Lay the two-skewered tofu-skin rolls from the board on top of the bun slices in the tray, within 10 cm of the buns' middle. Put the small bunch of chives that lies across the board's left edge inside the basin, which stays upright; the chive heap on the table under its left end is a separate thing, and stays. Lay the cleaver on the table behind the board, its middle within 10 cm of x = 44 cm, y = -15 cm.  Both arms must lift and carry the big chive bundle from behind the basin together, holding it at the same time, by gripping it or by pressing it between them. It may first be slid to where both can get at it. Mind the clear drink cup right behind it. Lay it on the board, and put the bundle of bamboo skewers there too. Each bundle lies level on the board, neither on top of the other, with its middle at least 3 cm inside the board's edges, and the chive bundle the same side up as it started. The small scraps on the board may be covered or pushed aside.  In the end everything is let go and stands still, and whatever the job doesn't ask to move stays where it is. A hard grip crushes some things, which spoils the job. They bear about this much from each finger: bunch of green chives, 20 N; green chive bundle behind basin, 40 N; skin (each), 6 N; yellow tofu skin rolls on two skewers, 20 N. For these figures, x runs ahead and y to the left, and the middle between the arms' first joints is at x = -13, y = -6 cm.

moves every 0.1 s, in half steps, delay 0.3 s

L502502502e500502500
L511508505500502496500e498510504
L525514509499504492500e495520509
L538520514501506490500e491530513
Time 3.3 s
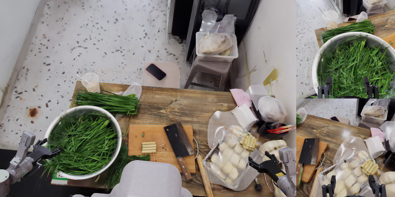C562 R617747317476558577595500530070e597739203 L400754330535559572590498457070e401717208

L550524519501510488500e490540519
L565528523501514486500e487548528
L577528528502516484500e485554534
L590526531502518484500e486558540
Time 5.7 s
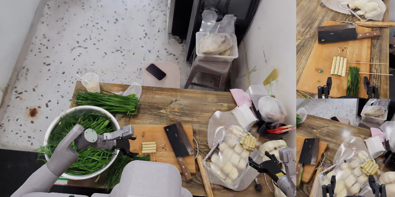C562 R617747317476558577595500530070e597739203 L489777333572569509518494402070e387745273

L494514497503506512500e496482519
L492510499503504510500e497486512
L494506499501502506500e497492506
Le498496502
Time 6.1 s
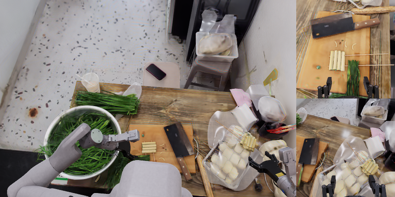C562 R617747317476558577595500530070e597739203 L488781332564577507512499401070e386741279

hold
hold
hold
hold
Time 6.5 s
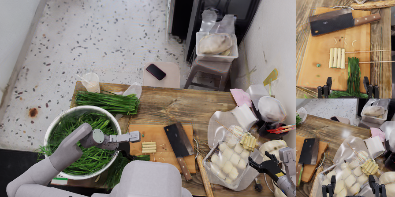C562 R617747317476558577595500530070e597739203 L487782332562579506510500401070e386740281

L505524493499502510500
L511546489500502518500
L524562481498506522500
L526574477497506526500
L526568479497506524500
L522558482498506520500
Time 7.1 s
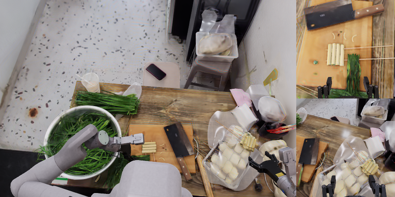C562 R617747317476558577595500530070e597739203 L488789331553585506510501400070e388742284

L515548490499504512500
L509542493
L504536498
L504532496
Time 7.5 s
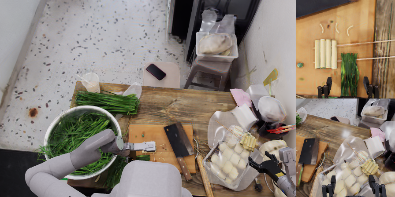C562 R617747317476558577595500530070e597739203 L491803327538592503507501400070e395747293

L504518498500500500473
L502508498500502500473e498494504
L502502500500502500482e497492506
L498500502500500500494
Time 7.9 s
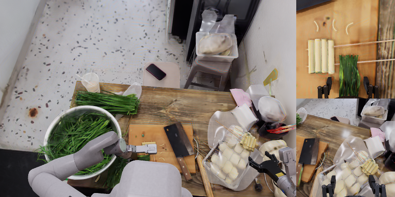C562 R617747317476558577595500530070e597739203 L492810327537593503506501400061e397749293

L500500502500498500495
L500500502500500500495
L514476502500500500505
L528450501
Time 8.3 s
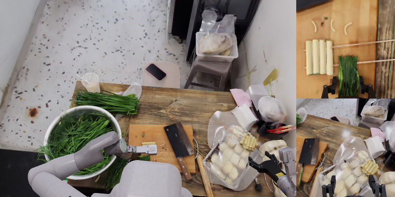C562 R617747317476558577595500530070e597739203 L492810326537593502505500400048e397749294

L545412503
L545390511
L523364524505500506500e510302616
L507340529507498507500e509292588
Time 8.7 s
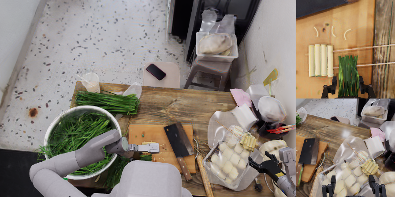C562 R617747317476558577595500530070e597739203 L498802325540592500505498400048e398742301

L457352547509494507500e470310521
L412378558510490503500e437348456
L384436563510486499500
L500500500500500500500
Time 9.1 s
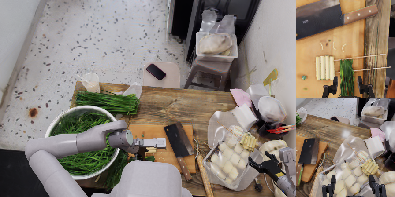C562 R617747317476558577595500530070e597739203 L499781327538592499505497400044e397721311

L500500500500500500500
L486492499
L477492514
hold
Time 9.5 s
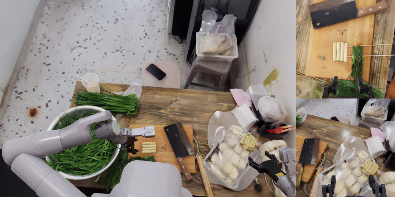C562 R617747317476558577595500530070e597739203 L490774333539592504509500400044e390706306

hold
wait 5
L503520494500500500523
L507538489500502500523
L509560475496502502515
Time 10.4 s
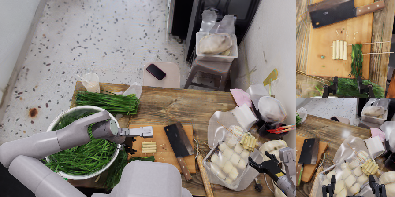C562 R617747317476558577595500530070e597739203 L487773334539592504509501400044e389706305

L511572473
L513578466496504500500e514518517
L513578466496504500500e514516519
L509572471
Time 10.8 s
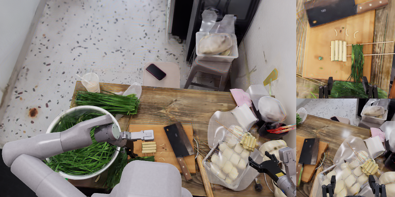C562 R617747317476558577595500530070e597739203 L489783332538592505509502400066e390709306

L509568473496504502500
L506558479
L504550485
L503544492
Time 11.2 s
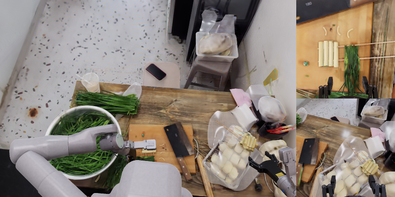C562 R617747317476558577595500530070e597739203 L491796327539592504507501400066e393713309

L501540494
L500534496
L500528496
L500516498500500502476
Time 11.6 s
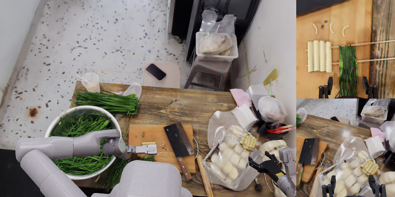C562 R617747317476558577595500530070e597739203 L492806325538592503506500400066e395717311

L500508500500500502476e507494507
L500504500500500500484e505490506
L500502500500500500488
L500502500500500500489
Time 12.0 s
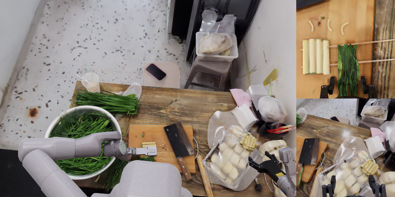C562 R617747317476558577595500530070e597739203 L492810324538593503506500400056e396719311

L500502498500502500489
hold
hold
hold
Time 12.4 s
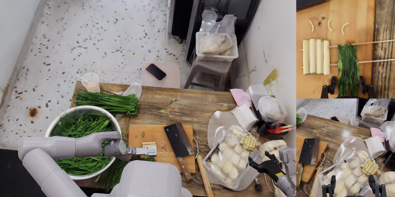C562 R617747317476558577595500530070e597739203 L492810324538592503506501400053e396718312

L506476499498500500505
L514448501
L525406507
L529384509
L518372518
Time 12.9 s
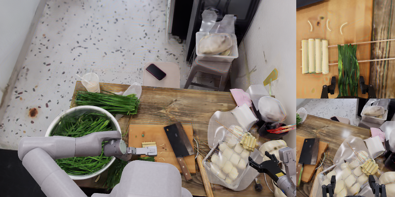C562 R617747317476558577595500530070e597739203 L493806324537593501506499400052e396715312

L505372524
L456400539506496497500
L417430547506492497500e437446416
L390466548504486498500e430468395
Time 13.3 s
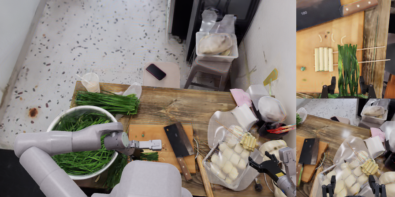C562 R617747317476558577595500530070e597739203 L496785324537593500506498400052e395709311

L382486549504486498500
L378496543502486496500
L378496543502486496500
L380498543500486496500
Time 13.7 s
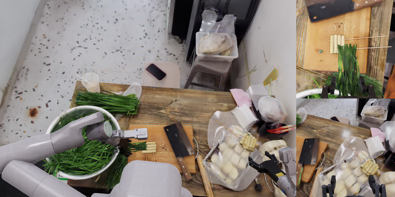C562 R617747317476558577595500530070e597739203 L479773332539592504510500400052e385701296

L380498543500486496500
L384514541502486498500
L391528538502484496500
L416550525498490496500
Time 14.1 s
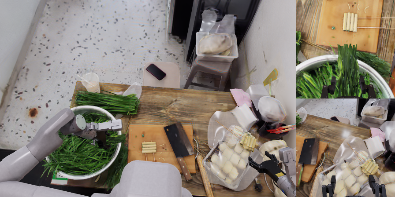C562 R617747317476558577595500530070e597739203 L451773341540591507517500402053e377706276

L435568517498494500500
L459576508
L474578503
L488564497
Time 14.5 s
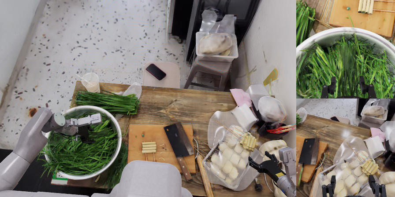C562 R617747317476558577595500530070e597739203 L434782348542590511524501403053e376709270

L493548495
L498524496498500500518
L498508498498500500518
L500502500500500500513
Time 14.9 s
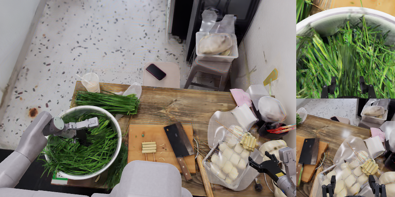C562 R617747317476558577595500530070e597739203 L430795348541590511525501403053e376708272

hold
hold
hold
hold
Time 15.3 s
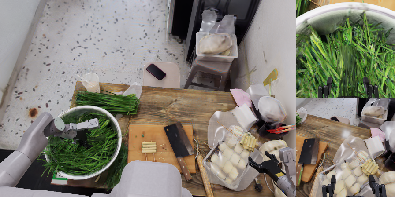C562 R617747317476558577595500530070e597740203 L430796348541591511525500403069e376708272

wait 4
R472506517502492502500 L498470504
R441510534506484503500 L497442508
R407514554511474507500 L488408536504500500460
R392516564513470509500e527504525 L477392551504500500460
R382516567513468509500e536504532 L457412585513504513460
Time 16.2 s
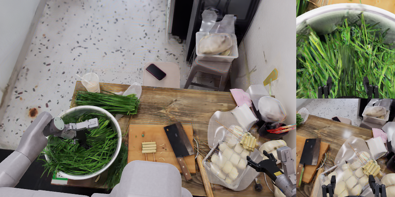C562 R611749320471557577594500535070e598740205 L430791348541591509524499403069e376708273

R382522561511466507500 L445438606519508524461
R380518559513464509500 L443466611519510526473
R379518557513466509500 L442482615517510524490
R379518549513464507500 L438492613514508523500
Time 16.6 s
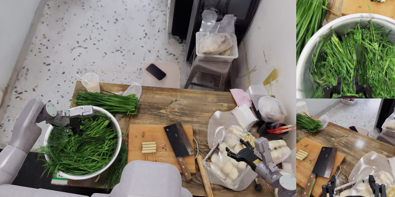C562 R589753333452548573584502554070e604743211 L422775362534593514521507402011e378705278

R376518541511462505500 L436496613515508525500
R377522533503458494500 L435498611515508525500
R374520525496454484500 L437496611514508523500
R375516513496450480500 L442496601512508521500
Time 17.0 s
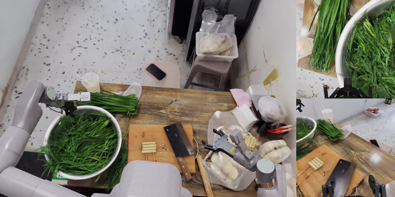C562 R567757341434540564570501572070e611745223 L411772383520595522512520403000e382701291

R376514507498450478500 L447498592512506521500
R377512501498448478500 L459498571510504517500
R375506499500448480500 L469500552505502512500
R386516502500450482500 L483500528503502506500
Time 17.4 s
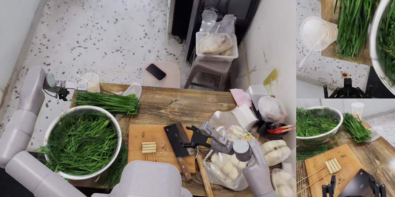C562 R540764344421549537542500591070e621743247 L398771404507595532501532405000e391698305

R393530499498448484500 L495500509
R422544504499468468500
R442548506503486453500
R456544501505492453500e460454599
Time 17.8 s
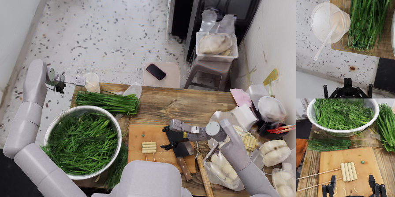C562 R517771341422562504506500600070e615746276 L393771413502594535497535406000e396699312

R466548502505492455500e459446591
R485540508506494465500
R487528505503496476500
R494514501501498488500
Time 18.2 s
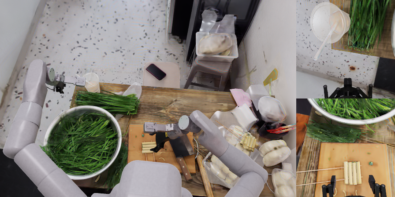C562 R506785341448586497495501600070e605742298 L393771413501594535497535406000e396699312

R496502500e497484512
Re503488506
R502500504
hold
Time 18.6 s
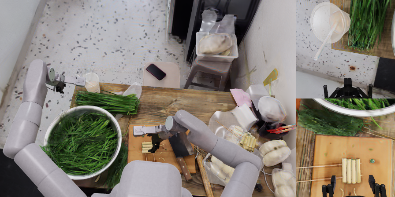C562 R505788341457590497493500600070e600738305 L393771413501594535497535406000e396699312

hold
hold
hold
R498526502500502496500
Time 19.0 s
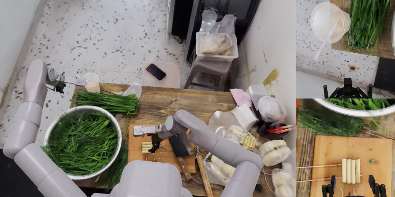C562 R505788342457590497493500600070e600737306 L393771413501594535497535406000e396699312

R498554502501502490500
R496570498499502488500
R494572499499502490500
R496564500499500492500
R496554496e490510499
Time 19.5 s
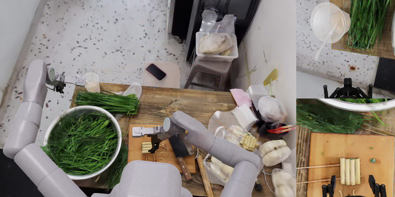C562 R505795342461592498494500600070e598738306 L393771413501594535497535406000e396699312

R498542498
R500536498
R500520498500500500474
R500508498500500500474
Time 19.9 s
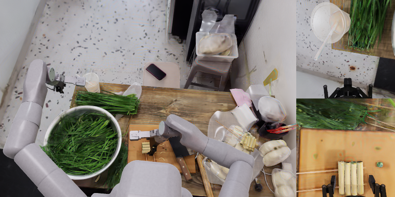C562 R504807343466594498494500600070e595741307 L393771413501594535497535406000e396699312

R500502500502500500484
R500502500502500500495
R500502500500500500495
R500502500500500500495
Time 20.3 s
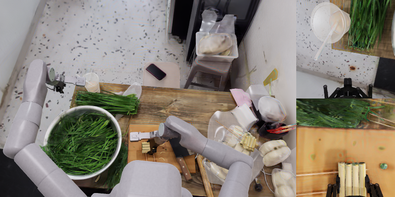C562 R504810342466594498495500600050e595742306 L393771413501594535497535406000e396699312

R506472499500500500505
R510444499
R531410505
R553394506
R590418511
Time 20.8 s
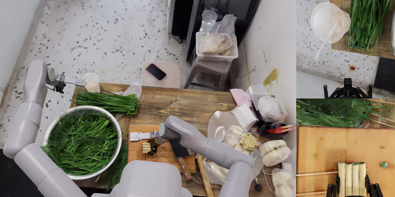C562 R505807342466594497495501600050e596741306 L393771413501594535497535406000e396699312

R614448512
R632478508
R634490510e581444429
R635496506e571444426
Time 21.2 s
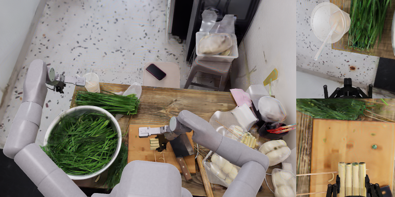C562 R517791342465594497493501600050e607731303 L393771413501594535497535406000e396699312

R638494509502506498500
R635494506
R635496506
R633496506
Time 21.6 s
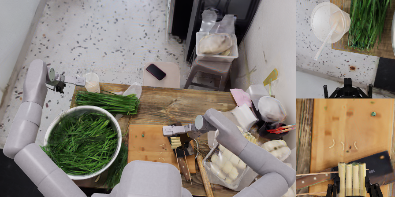C562 R543789343465594498493500600050e622721290 L393771413501594535497535406000e396699312

R633496506
R633496506
R633496504
R625506505
